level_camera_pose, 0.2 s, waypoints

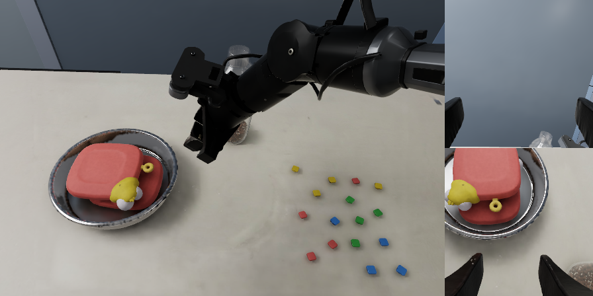R -28 347 360, -54 81 25, 23 -15 96, 49. L -225 114 237, 29 -30 91, 89 -27 -37, 100. Camera 509, 3 73 68, 100 -4 0
R493587340446581525523485596049 L444529309529470591589473463100

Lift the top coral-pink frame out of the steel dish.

R483597339447582519515487598044
